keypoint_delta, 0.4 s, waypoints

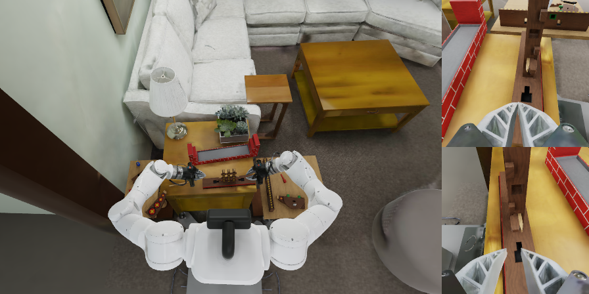R 151 1283 530, -69 72 1, 4 1 100, 24. L -118 1283 534, 78 61 15, 19 -1 -98, 0. Camera 1389, -1 87 50, 100 1 0

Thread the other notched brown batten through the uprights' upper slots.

R638492417516514574553517554 L404451468465517571450516564
